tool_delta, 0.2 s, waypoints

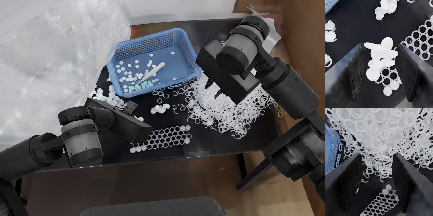R 146 766 427, -9 99 12, 66 15 -74, 30. L -74 801 340, 31 89 33, 85 -10 -52, 31. Camera 868, 0 90 43, 100 0 0

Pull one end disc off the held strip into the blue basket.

R414475493489434569499 L513538513493547535469
